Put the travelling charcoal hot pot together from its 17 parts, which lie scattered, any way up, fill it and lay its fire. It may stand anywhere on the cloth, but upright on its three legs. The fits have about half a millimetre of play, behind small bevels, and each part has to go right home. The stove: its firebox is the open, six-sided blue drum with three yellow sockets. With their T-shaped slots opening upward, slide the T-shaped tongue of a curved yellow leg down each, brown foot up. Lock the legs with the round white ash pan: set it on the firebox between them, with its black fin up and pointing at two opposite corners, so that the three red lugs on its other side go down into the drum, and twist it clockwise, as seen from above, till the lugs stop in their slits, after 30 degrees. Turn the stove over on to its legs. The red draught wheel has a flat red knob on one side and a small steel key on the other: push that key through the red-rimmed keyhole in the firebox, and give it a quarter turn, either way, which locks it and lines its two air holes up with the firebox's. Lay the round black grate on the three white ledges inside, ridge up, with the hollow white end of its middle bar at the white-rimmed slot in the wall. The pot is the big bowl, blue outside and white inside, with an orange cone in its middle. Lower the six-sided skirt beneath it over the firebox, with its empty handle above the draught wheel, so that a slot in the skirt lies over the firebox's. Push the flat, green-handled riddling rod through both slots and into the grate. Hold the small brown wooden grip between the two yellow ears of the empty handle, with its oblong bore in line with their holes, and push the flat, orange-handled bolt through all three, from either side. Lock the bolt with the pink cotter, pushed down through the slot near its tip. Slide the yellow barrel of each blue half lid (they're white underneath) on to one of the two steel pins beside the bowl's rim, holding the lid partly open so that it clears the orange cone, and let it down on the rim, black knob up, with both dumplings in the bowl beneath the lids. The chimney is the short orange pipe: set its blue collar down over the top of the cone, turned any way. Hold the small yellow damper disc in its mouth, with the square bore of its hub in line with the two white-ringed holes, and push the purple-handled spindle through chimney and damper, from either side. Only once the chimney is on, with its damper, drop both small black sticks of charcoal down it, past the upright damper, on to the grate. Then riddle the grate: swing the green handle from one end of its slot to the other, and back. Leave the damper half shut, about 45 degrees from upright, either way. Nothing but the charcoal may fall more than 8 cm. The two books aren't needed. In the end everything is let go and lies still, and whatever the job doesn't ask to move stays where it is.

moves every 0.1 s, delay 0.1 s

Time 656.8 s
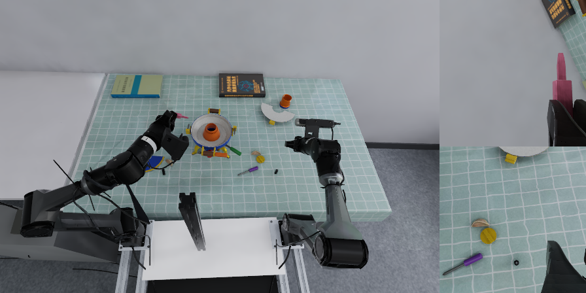C559 R576681365506580559600498492024 L464637361531526591454588491013

L493509500506503517490
L506523501503505519490
L516531502500506518490
L521531502498507515490
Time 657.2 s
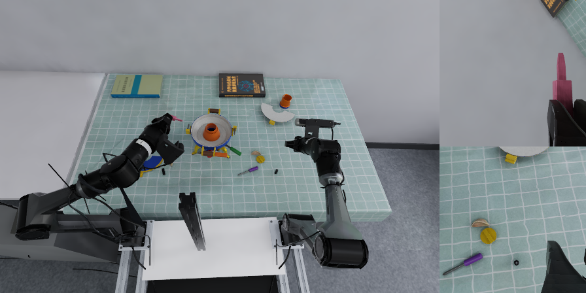C559 R576681365506580559600498492024 L462640360530526592439579497013

R497500501500499501500 L524534501496507514490
R493501502499498502500 L527540501495508514490
R490502503499497503500 L528544501494508515490
R482503506498494504500 L526546500494508515490
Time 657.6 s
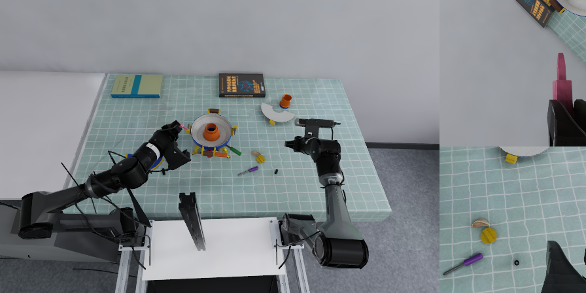C559 R576681365506580559600499492024 L467649360532533589428570500013

R475504508496492506500 L525547499494507515490
R472504509496491507500 L522545499494507515490
R465505509495489508500 L520543501495506516490
R458507508493487509500 L518541502496506517490
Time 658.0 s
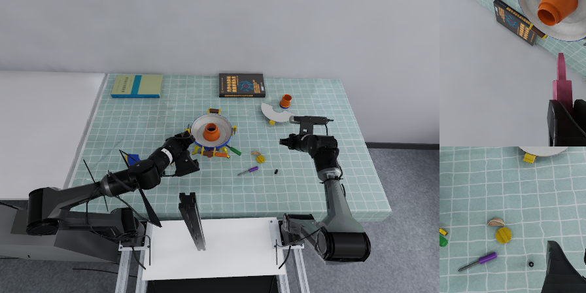C559 R569682368497582557600504499024 L473663360532544584418557501013

R460507506493488508500 L515536503497505515490
R459507504493488509500 L511531506499503516490
R457508502492487509500 L509528509501502517490
R459507501492487509500 L507524510502501517490
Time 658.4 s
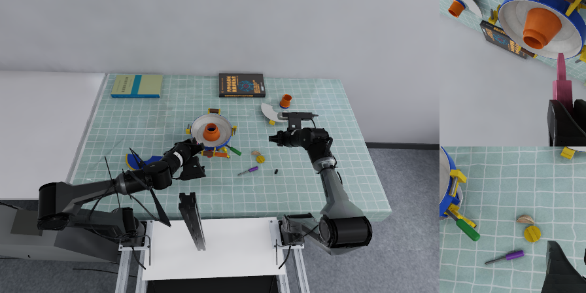C559 R556684372483584552598513511024 L478673361528551581410543504013

R457507499492487509500 L505522511504501518490
R455507498492487509500 L504521512505501519490
R457506497492488508500 L503520511505501518490
R457506495492488508500 L503520510504501518490
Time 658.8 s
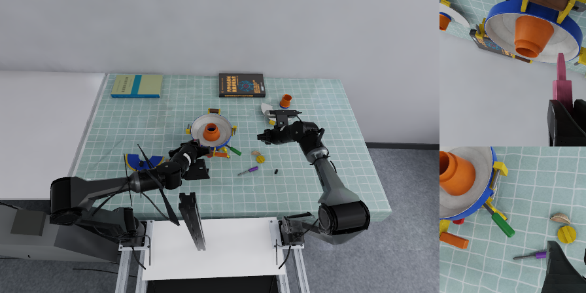C559 R543686373469585543595524522025 L480679364521552583404527507013

R455506493492487509500 L503520509504501518490
R456505493492487508500 L503519509504501517490
R455505491492487508500 L503518507504501514490
R455505489491487508500 L503517506503501512490
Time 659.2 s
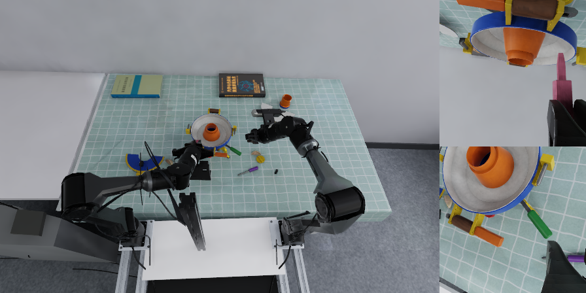C559 R530688373457584533589533531024 L481684366514551585401512509013

R457505488491488508500 L502517504503501510490
R470503490493491506500 L501514503502500507490
R475502490495492505500 L499513502501500505490
R477501490495492505500 L499512502500499504490
